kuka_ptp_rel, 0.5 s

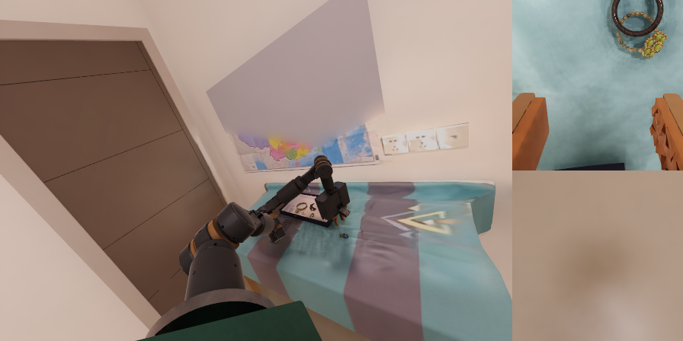R joints 117 -88 72 77 -8 -50 -157, 515 -418 -253, 54 1 -84, -2 -100 -2, 72. L joints -133 -45 103 -113 -53 115 47, 502 599 65, 1 0 -100, -96 -27 -1, 29. Base. Head 77 37. Camera 200 39 609, 11 94 -31, 90 -23 -38

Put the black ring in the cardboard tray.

L: PTP_REL {A1 -0.01, A2 -1.51, A3 2.43, A4 -2.47, A5 0.80, A6 0.40, A7 -1.10}
L: GRIP(28.5)
